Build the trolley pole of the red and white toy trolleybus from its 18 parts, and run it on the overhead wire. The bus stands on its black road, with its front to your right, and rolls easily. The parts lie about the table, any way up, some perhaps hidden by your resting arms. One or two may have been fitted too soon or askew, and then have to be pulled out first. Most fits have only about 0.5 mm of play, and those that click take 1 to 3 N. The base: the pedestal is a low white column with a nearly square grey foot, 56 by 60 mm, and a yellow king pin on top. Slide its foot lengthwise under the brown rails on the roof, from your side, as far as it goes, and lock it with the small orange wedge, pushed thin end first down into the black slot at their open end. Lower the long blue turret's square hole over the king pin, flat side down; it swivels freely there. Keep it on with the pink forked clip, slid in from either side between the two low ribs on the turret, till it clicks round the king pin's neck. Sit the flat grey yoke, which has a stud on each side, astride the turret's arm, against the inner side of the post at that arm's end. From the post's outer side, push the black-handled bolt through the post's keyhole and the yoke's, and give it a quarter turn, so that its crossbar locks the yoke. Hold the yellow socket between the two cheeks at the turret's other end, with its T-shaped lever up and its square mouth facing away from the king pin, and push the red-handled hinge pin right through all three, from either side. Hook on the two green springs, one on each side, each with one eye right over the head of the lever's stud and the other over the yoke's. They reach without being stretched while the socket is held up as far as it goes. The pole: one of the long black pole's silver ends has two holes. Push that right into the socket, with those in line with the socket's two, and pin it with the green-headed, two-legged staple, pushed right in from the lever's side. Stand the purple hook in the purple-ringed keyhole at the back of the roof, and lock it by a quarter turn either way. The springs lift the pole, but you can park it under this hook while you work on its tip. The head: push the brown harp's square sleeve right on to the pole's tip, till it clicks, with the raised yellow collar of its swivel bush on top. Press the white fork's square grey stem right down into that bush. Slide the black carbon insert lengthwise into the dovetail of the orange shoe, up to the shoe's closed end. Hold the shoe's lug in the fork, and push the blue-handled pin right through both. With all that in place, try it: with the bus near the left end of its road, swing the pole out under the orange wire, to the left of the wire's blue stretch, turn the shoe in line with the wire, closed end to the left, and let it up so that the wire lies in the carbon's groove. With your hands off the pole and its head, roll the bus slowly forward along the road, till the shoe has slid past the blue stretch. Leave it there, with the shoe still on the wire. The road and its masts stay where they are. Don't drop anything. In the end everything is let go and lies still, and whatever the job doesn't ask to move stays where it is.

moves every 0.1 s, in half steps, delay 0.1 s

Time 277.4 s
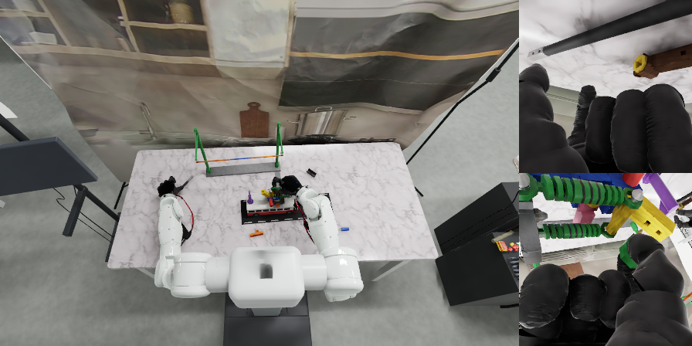C559 R506792409413549491507495400008e566789300 L377832435543566561419499558041e406779310

L499530501499498501487
L504534501497498500495
L503526503499500499496
L503520503500500500495
L500518500
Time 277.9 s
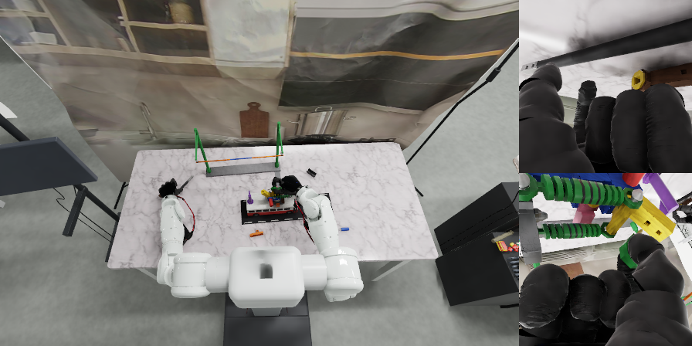C559 R506792409413549491507495400008e566789300 L377838436542567561418499557027e408779312

L503516500
L501514501
L503514503
L503514500
L503508500499500499476
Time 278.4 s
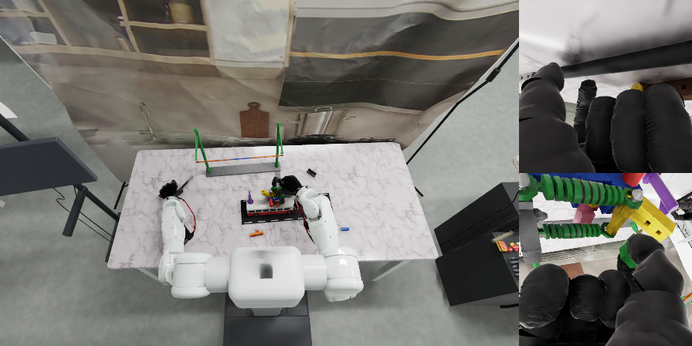C559 R506792409413549491507495400008e566789300 L377841436542567561418499557025e409779314

L503504500499500499476
L501502501500500500495
L501502501500500500495
L503502500500500500495
hold
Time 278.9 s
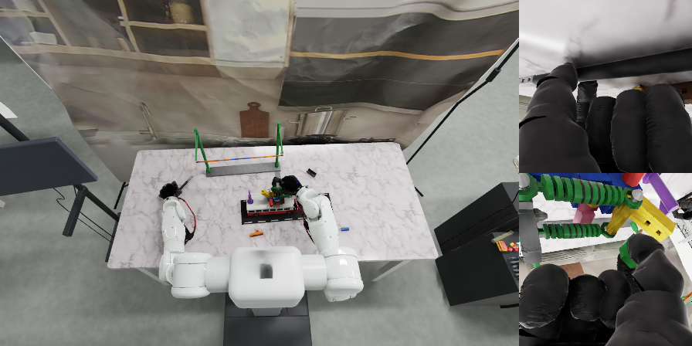C559 R506792409413549491507495400008e566789300 L377842436542567561418499557009e409779314

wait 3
L501486499
L501472499
L494460500
L493456502
L494472500
L494486500
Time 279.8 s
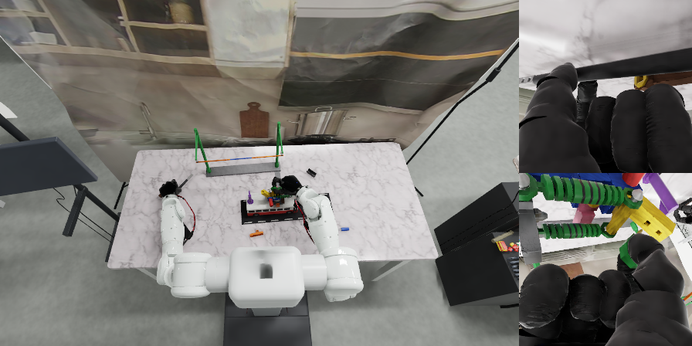C559 R506792409413549491507495400008e566789300 L378836436542568561418499558009e407780311

L493496499
L493496502
L493494502
L496496502
L496496502
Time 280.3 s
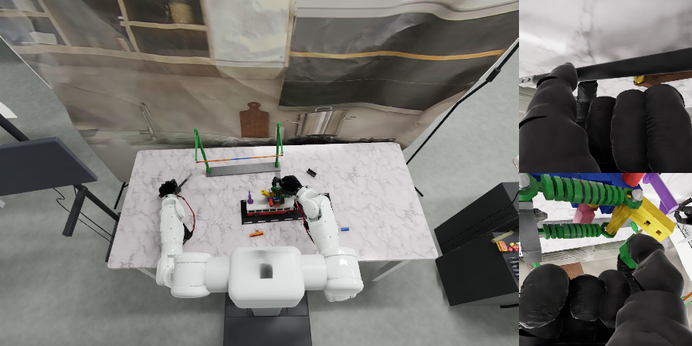C559 R506792409413549491507495400008e566789300 L377835435542568561418499557009e407780311

hold
hold
hold
hold
L524480492507512504495
L549458483514526508495
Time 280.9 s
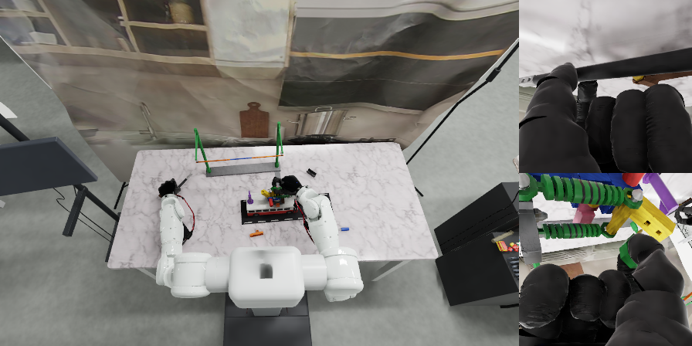C559 R506792409413549491507495400008e566789300 L378834436542567561419498559009e406779310

L559454476516532512495
L557456472516532515495
L559454473516530515495
L560456475516530512495
L563456475516532512495
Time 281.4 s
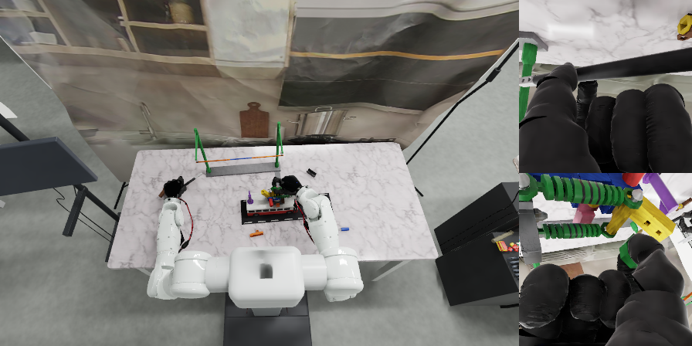C559 R506792409413549491507495400008e566789300 L392821431551563559438479576009e402778299

L560456475514532514495
L560456475514532514495
L560456475516532515495
L562456476517532514495
L562456476516532512495
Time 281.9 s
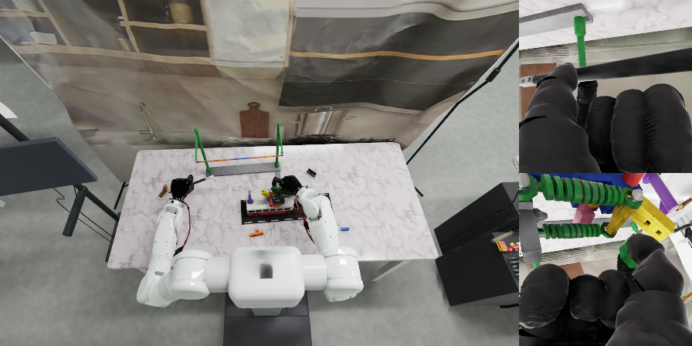C559 R506792409413549491507495400008e566789300 L407808425559561552465461585009e396774293

L562456476514532514495
L560454478514530514495
L560454478516530512495
L562454476516532512495
L560454478516532512495
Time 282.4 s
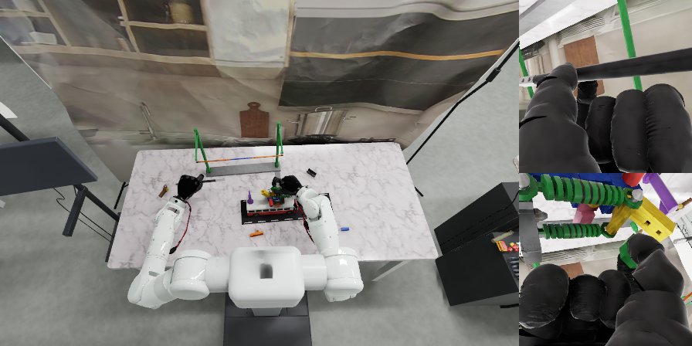C559 R506792409413549491507495400008e566789300 L422795420565562544495446584009e391769292

L559450479517532514495
L559450479517532514495
L562448479516532512495
L560450480517530514495
L560450480517530514495
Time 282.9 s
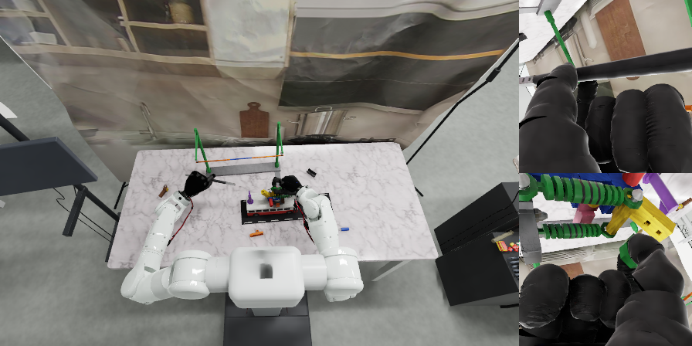C559 R506792409413549491507495400008e566789300 L437783414569564535525435572009e386764295

L558456480519526515495
L556460482520522517495
L553470482522518518495
L552474483524514521495
L548482485526508522495
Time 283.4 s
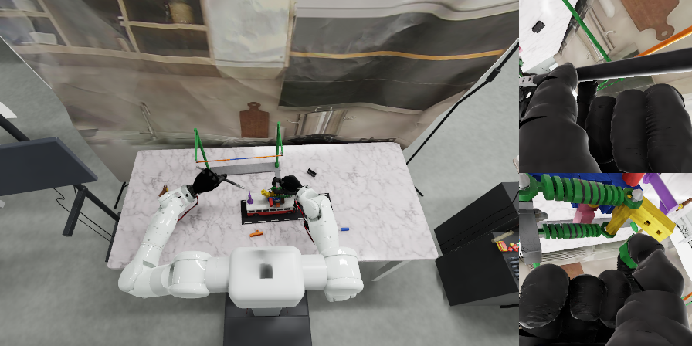C559 R506792409413549491507495400008e566789300 L450773410564569534548430552009e384761299

L546486483527506523495
L546492483526504525495
L546494483525504524495
L548494482526504522495
L546492483527504523495
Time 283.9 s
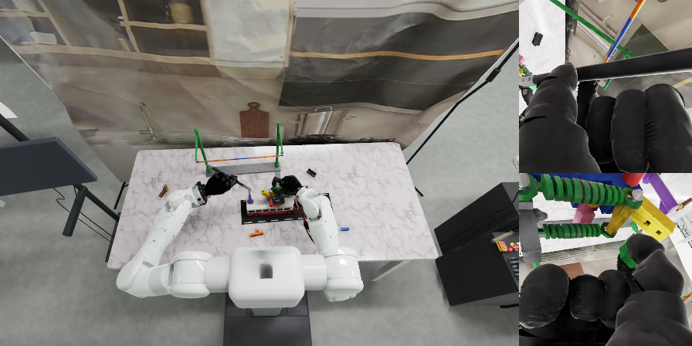C559 R506792409413549491507495400008e566789300 L461770407550572549566432533009e383760300

L548492482527504523495
L546490483527504523495
L548490482527504523495
L544490484524504521495
L529494487514504514495
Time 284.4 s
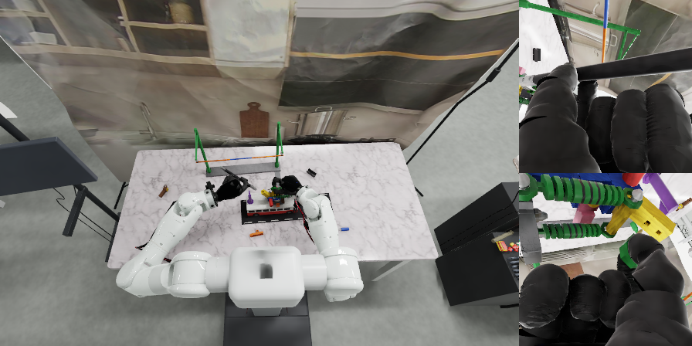C559 R506792409413549491507495400008e566789300 L471768404535566566580443515008e383759301

L524500492510502510495
L523506494510502510495
L524506492510502507495
L517508497506502503495
L514512497
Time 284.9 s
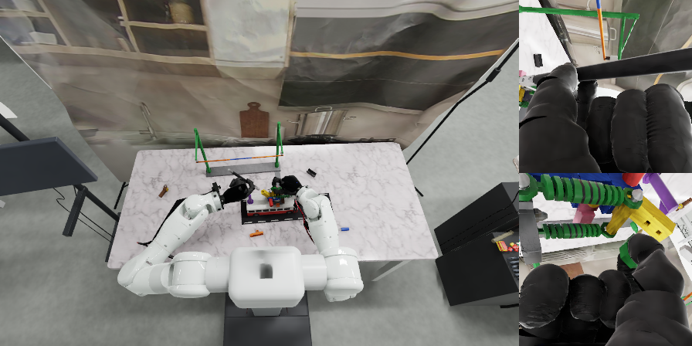C559 R506792409413549491507495400008e566789300 L477769402530562572586449508008e384760302

L508514500
L508516500
L507516501
L506512500
L501506499
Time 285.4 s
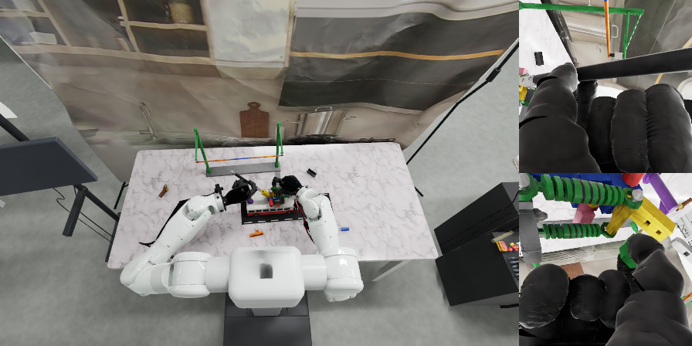C559 R506792409413549491507495400008e566789300 L479772402530562572586449508008e385762302

hold
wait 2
L503508500497494500495
L507512501494488497495
L511512497494492497495
L511510494
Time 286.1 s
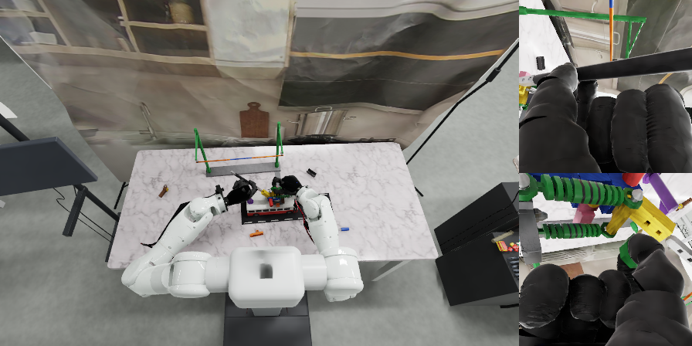C559 R506792409413549491507495400008e566789300 L479773403527563572585449513008e386763302

L510510498
L510512498
L507512501
L506510503
L504506501
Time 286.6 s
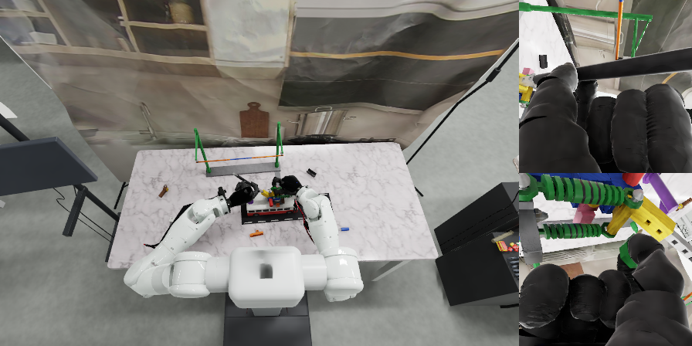C559 R506792409413549491507495400008e566789300 L481776403527564572585449514008e387765302

hold
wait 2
L500502500500500497495
L500506500
L501510499500498497495
L503510497
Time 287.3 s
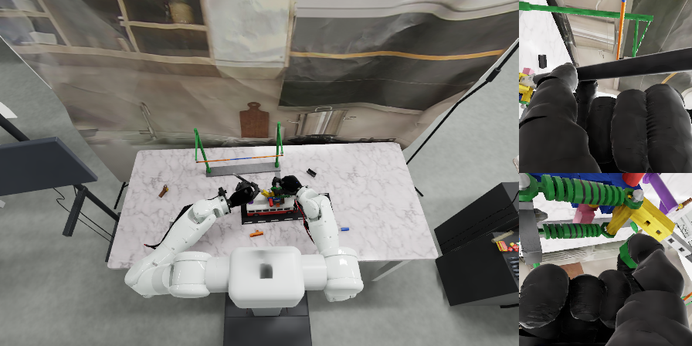C559 R506792409413549491507495400008e566789300 L481777403528563572584447514008e388765302

L504514498
L507514501
L508514500
L508512500
L504508501
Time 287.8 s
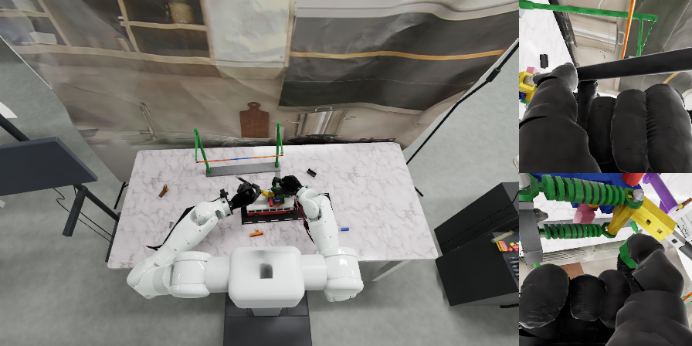C559 R506792409413549491507495400008e566789300 L483780403528563572584447515008e389767301

hold
hold
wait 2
L504504501
L507510501
L507512501
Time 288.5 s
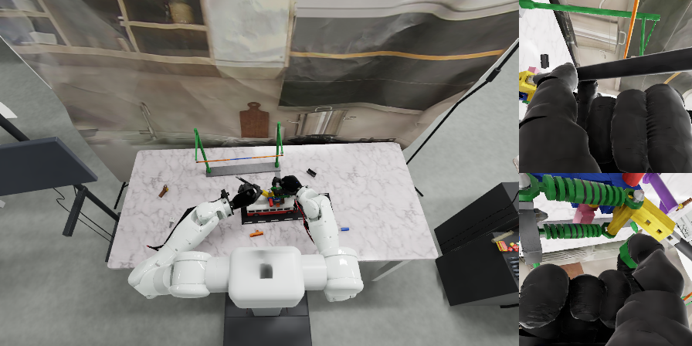C559 R506792409413549491507495400008e566789300 L484781403528563572583447515008e390768302

L507512501
L507512501
L508512500
L506508500
hold
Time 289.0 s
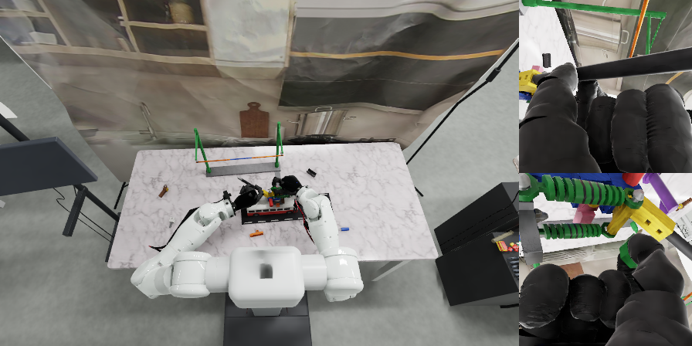C559 R506792409413549491507495400008e567789300 L485784403528563572583447515008e391769302

hold
hold
R496500499503494494495
R493500496505490489495
R493500496505490486495
R493500496505490486495
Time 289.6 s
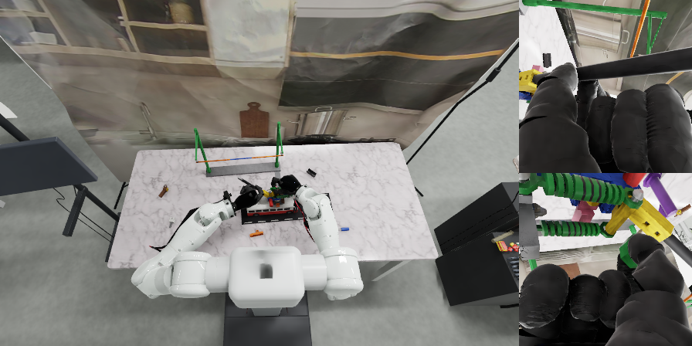C559 R505793409416553489511496401008e568789302 L486784403528563572583447515008e391769302

R494496497505492491495
hold
hold
hold
R497502500497500500495
R494504500493500502495
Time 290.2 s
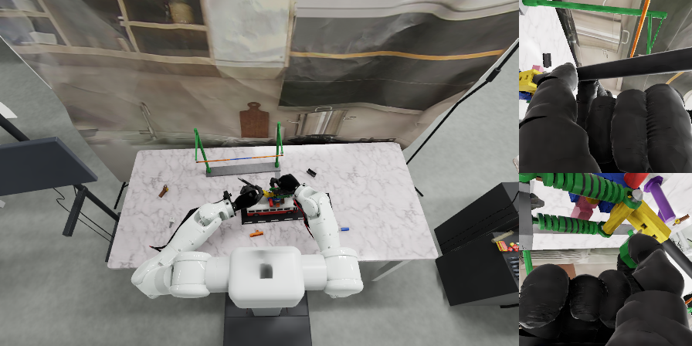C559 R504792408419557487515498401008e569788304 L486784403528563572583447515008e391769302

R492506500494500503495
R492506500
R490506499
R490508499
R493506499
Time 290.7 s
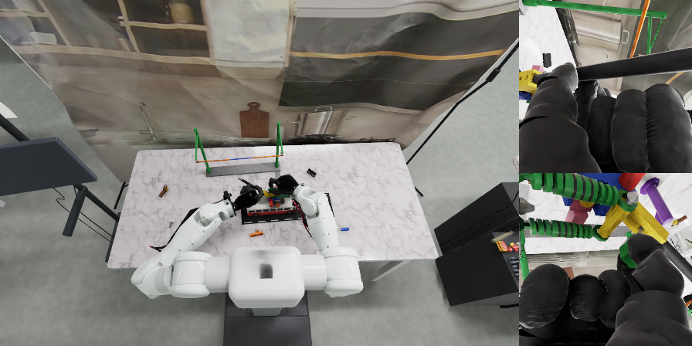C559 R503793408419556485515496401008e568788304 L485784403528563572583447515008e391769302

R496504499
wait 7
R499500501
R496502502500500497495
R492504500
R492504500
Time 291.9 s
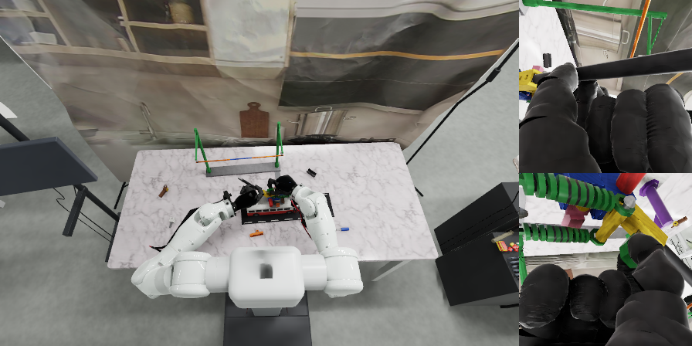C559 R501795408419557485515495401008e567789304 L485784403527563572583447515008e391769302

R493504499
R496502499
R496502499
hold
R493504499
R491506497
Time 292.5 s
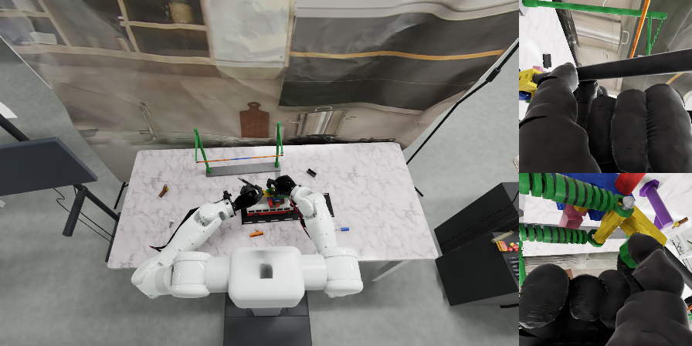C559 R500795408419557485515495401008e567789304 L485784403527563573583447515008e391769302

R489506497
R489508497
R491506497
R496504499
hold
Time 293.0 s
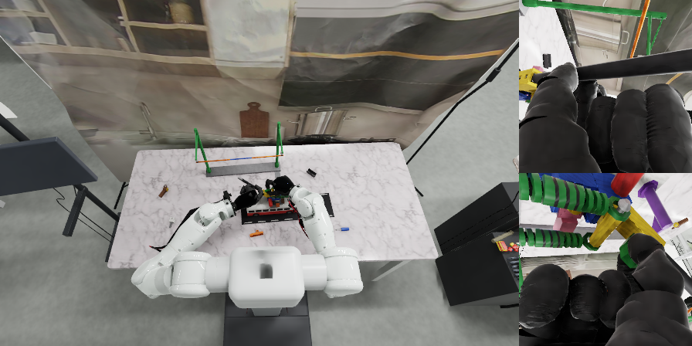C559 R499796408419557485515495401008e566789304 L485784403527563573583447515008e391769302

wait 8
R496502499500500500495
R493504499503502500495
R493504499
hold
hold
hold
R499500499500502500519
R499500499500500500519
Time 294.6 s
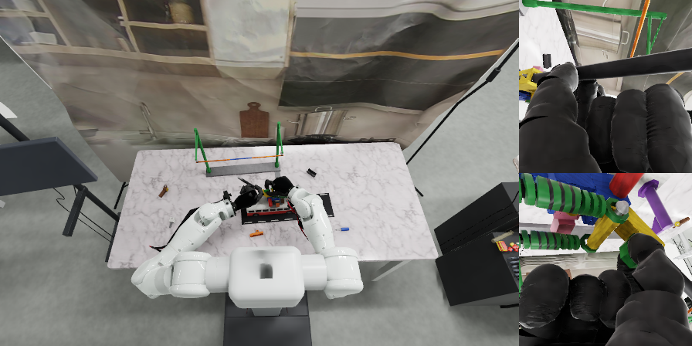C559 R498796408419557487514497401008e566789303 L485784403527563573583447515008e391769302

R499500499500500500511
R504500501 L496500504
R504498501 L496500504
R504498501 L496500504
R503500503 L496500504
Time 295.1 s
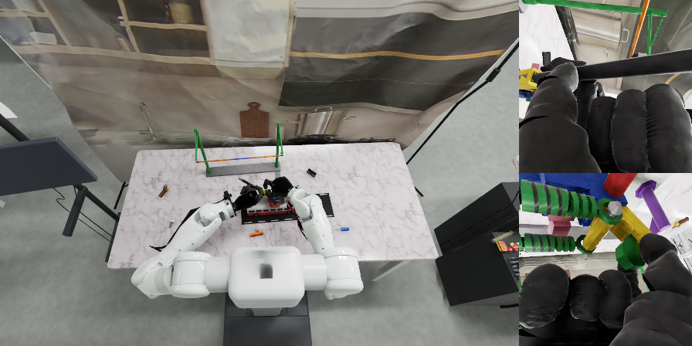C559 R497797408419557487514496401021e565789303 L486784403528563572583447514008e391769302

L497500503
L497500503
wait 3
R503486500 L493504499500500492496
R503474500 L487508499501500487496
R501468501 L487514496501500487496
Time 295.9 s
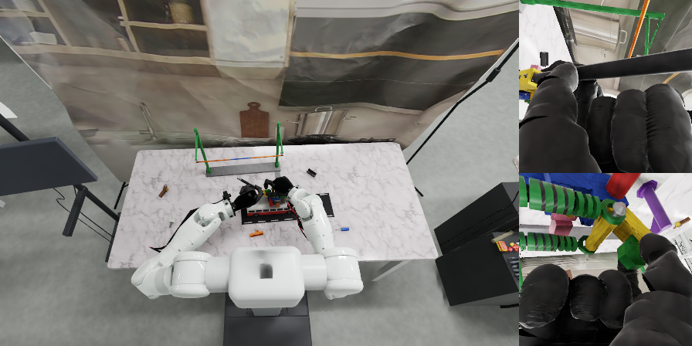C559 R498796408419557487513496401021e565789303 L485784403530562573581444514008e391769301

R499480501 L494508497501500493496
R500484500 L494508497500500494496
R499484499 L494506497498500493496
R500482500 L494508497500500492496
R500482500 L494508497501500493496
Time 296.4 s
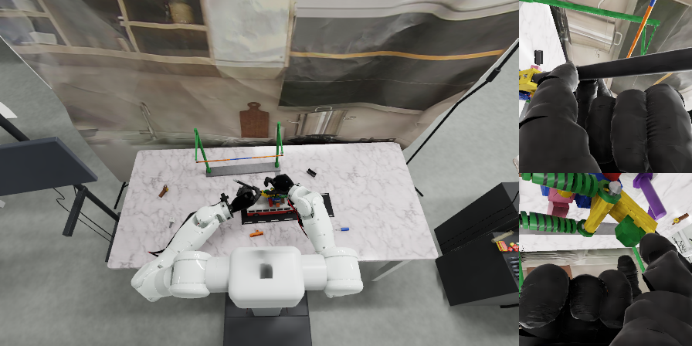C559 R498791408419557487513496401021e565789305 L483786403534559573577438514008e392770299

R500480500 L494508497501500493496
R500482500 L496506496500500494496
R499490501 L497504497
R499496501
hold
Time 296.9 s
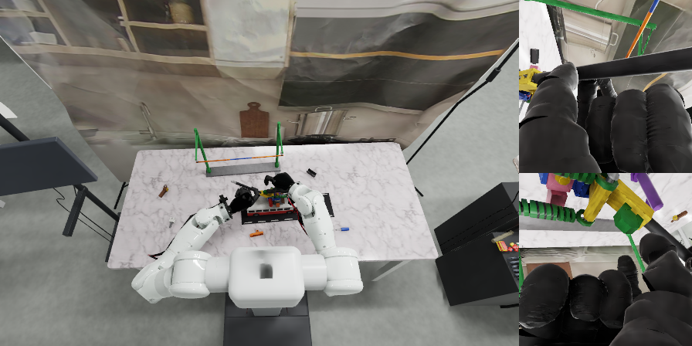C559 R498788408419557487513496401021e565789306 L482787403537557573574435514008e392771298

hold
hold
L501502499500502500520
L501502499500502500520
L500500500500500500511
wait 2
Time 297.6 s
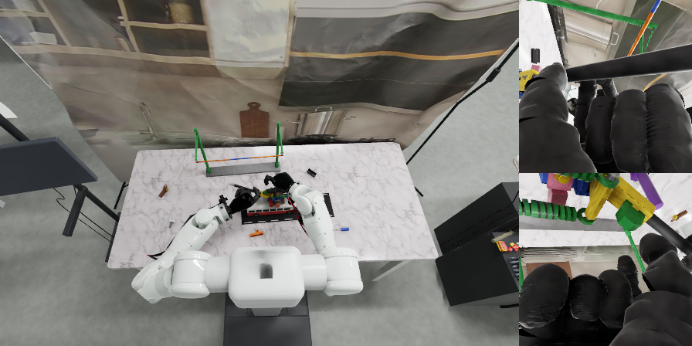C559 R498788408419557487513496401021e565789306 L481788403537557573574435514021e392770298

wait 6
L493484487
L487468473
L484468473497494497500
L487474479491490497500
L491484489486482497507
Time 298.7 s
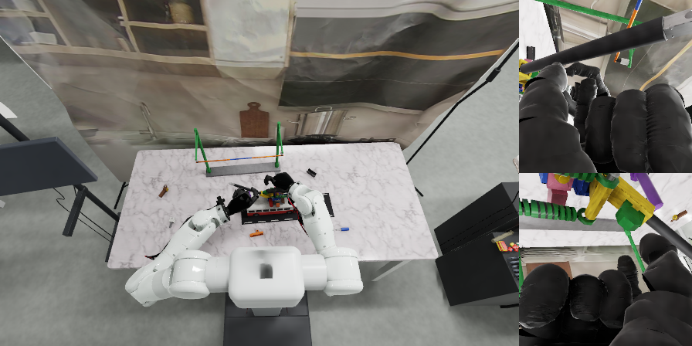C559 R498788408419557487513496401021e565789306 L479782399536558573573434517021e389767295

L494488497482474496507
L499492499477472495508
L500490500477472495505
L499488501477472495507
L499488501479470493506
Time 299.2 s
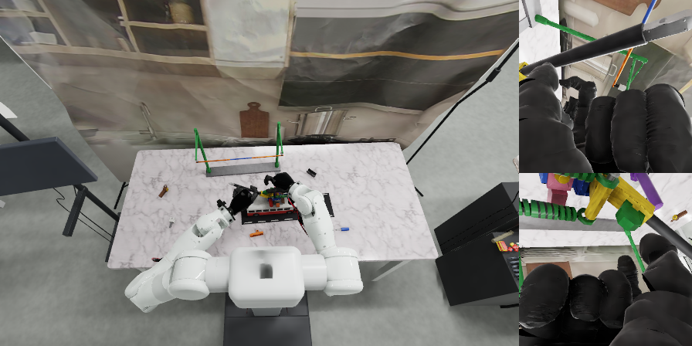C559 R498788408419557487513496401021e565789306 L477780399520571568563438546032e390768291

L500488503480470495507
L504490501479472493505
L504486501479472493507
L503486503479472493506
L504488501489484495500
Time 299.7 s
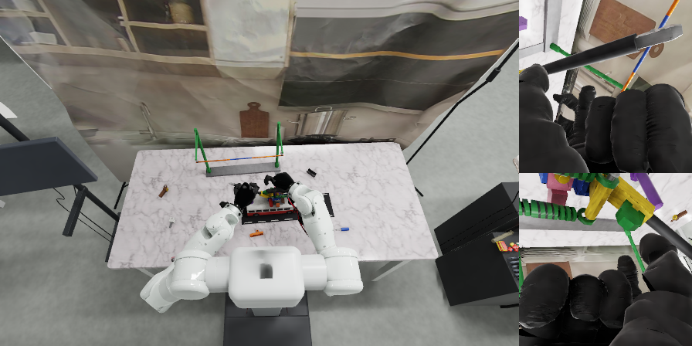C559 R498788408419557487513496401021e565789306 L476778399506583555544448573043e400777291

L504492501
hold
hold
hold
L502512507499500499480
L502522513497500500480
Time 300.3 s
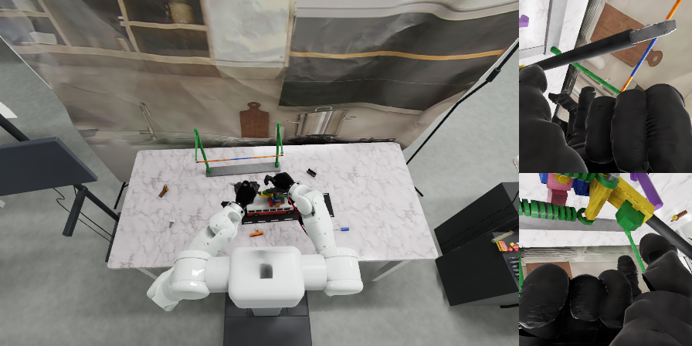C559 R498788408419557487513496401021e565789306 L477777400505585553540450577039e404780293

L500524514497498500493
L500514508
L500512506
L500512506
L500514506
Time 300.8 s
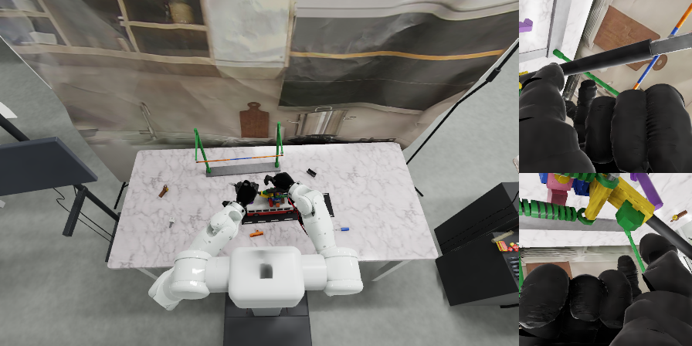C559 R498788408419557487513496401021e565789306 L477781402505585552539451577025e405780294

L502514507
L500516508
L500512506
L499506501500500500475
L500502500500500500475
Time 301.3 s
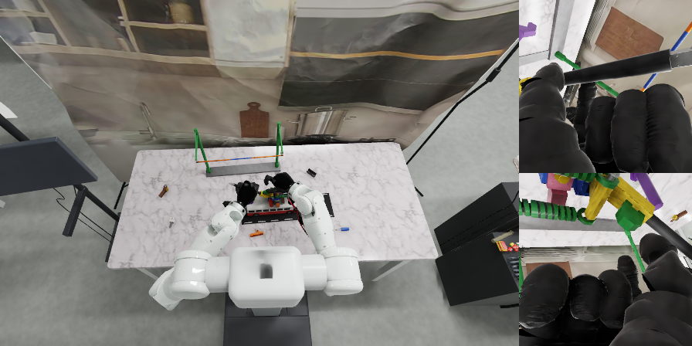C559 R498788408419557487513496401021e565789306 L477784403505585552539451578017e405780294

L499502501500500500495
L499502501499500501495
L499502501499500501495
hold
hold
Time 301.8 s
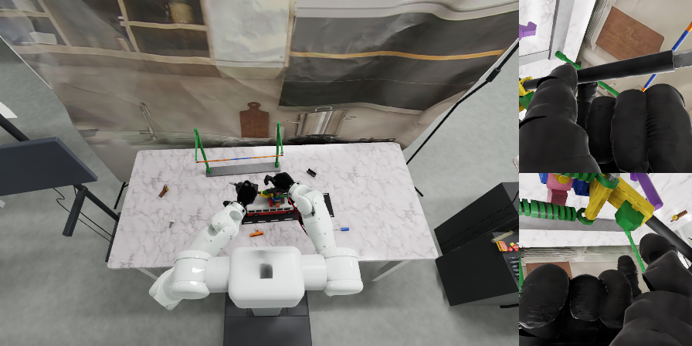C559 R498788408419557487513496401021e566789305 L477784403505586552540451578009e405780294

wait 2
R502504483511494503505 L490508513500510492495
R504508467523488505505 L484516526501522484495
R510516460527486504507 L472522535501524484495
R512516462528488505506 L471524536500522486495
R511516463528488505508 L474526539500522486495
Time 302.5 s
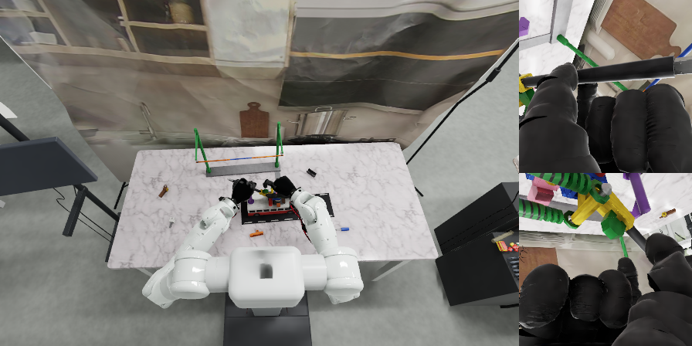C559 R498788402418556490522514403028e569788298 L476786408524583550545445570009e400777295

R509518462527488504506 L477526539498522487495
R512518462526488505507 L478526540495522487495
R510518460526486505505 L481528540495522487495
R511520463527486504508 L481532534495518485495
R509518464527488504506 L482534530494512480495
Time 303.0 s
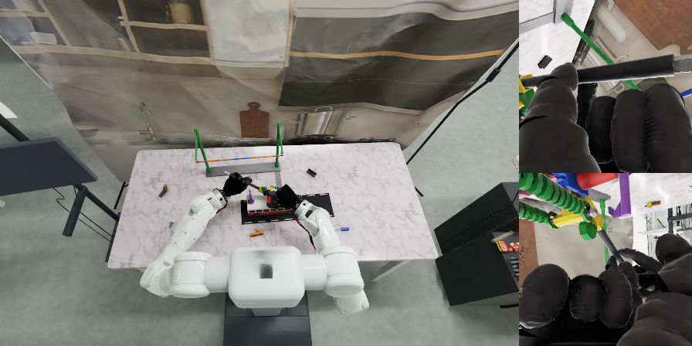C559 R499791392416553494532541415039e575786289 L472791417546579541551439560009e398775303

R511518463526488505507 L481540520491506478495
R508518460526486505506 L480544512490502473495
R505516477514492503500 L482548507491500472495
R503510491 L483548506490498473495
Re516494504 L486550506488498472495
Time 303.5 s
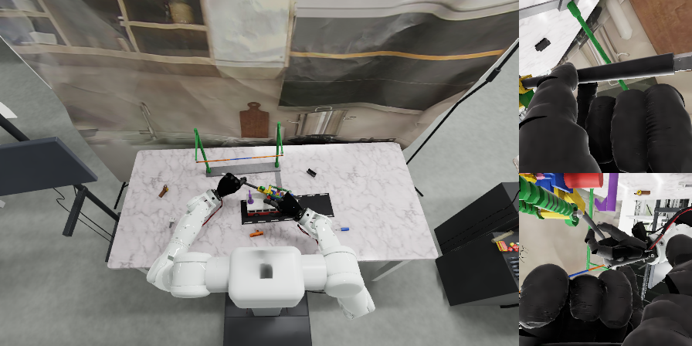C559 R501793385414551497537558428047e579784286 L469799420566567534538431562009e402777308

Re517494505 L489550503489500471495
L492548503490500473495
L494540503491500480495
L496534502493500485495
L497522500494500492495
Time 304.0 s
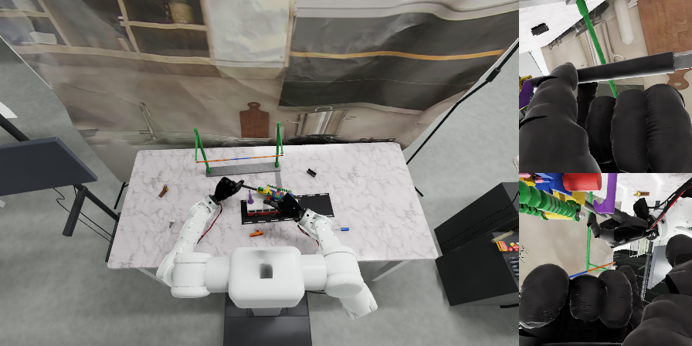C559 R501794385414551496537558428048e581784286 L467808421580552529522429567009e409780312

L499520499496500493495
L500520500497500492495
L500522500496500490495
L500520500496500490495
L500520500496500490495
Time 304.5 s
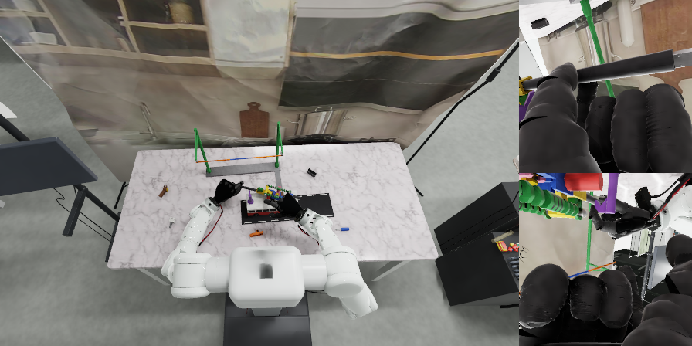C559 R501794385414551497537558428048e581784286 L466812421585546528516429569009e412781315

L500518500496500493495
L499512499
L499506499
L499506499
L499506499
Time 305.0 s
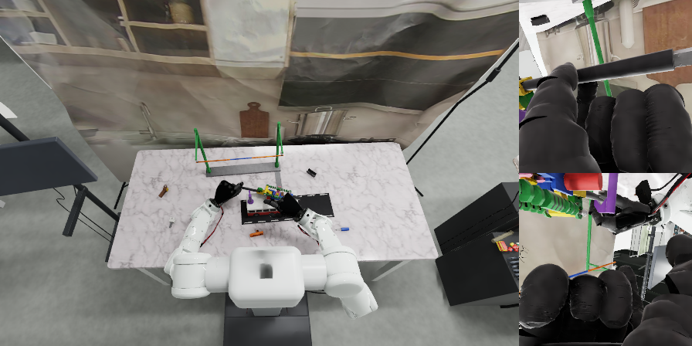C559 R501794385414551497537558428048e581784286 L467814421587542527512430570009e414782317

L499504499
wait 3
L498500493500494500495
L497498486500490503495
L497496477501488501495
L495496473501486499495
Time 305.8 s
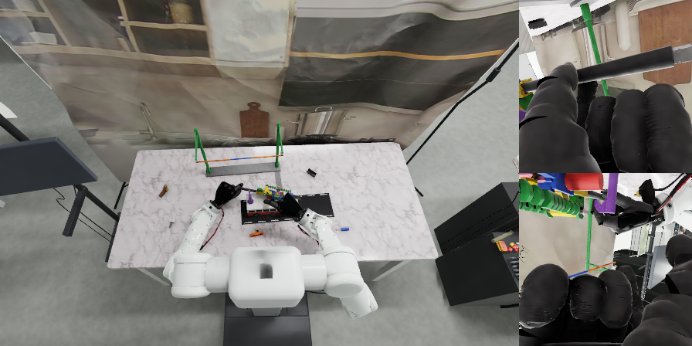C559 R501794385414551497537558428048e581784286 L466815420584544531510430571009e414782312

L495498470500486497495
L497498472500486500495
L498496473501486501495
L498496473500486500495
L500496483500492500495
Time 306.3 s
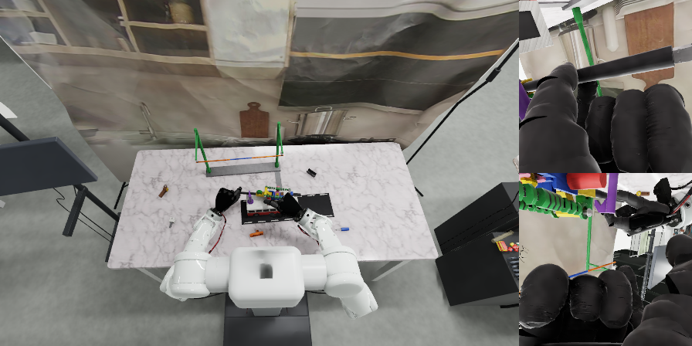C559 R501794385414551497537558428048e581784286 L465815413579544542501430571009e412784300

L500490489502496504495
L500482492502494510495
L501476493502496516495
L501472496503500517495
L501478499502502510495
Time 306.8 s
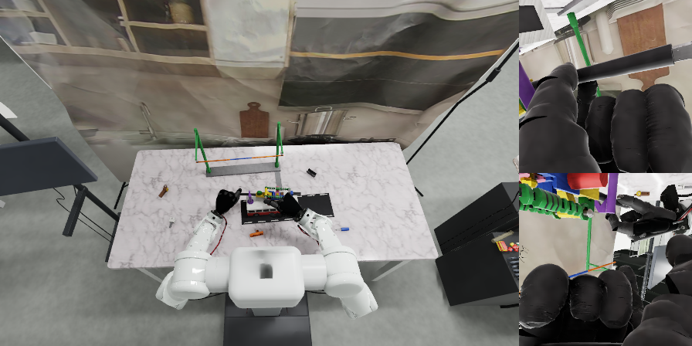C559 R501794385414551497537558428048e581784286 L465812411573551546504430571009e410783294

L501490499
L501494499
L503494500
L503492500
L501492499
L501494499
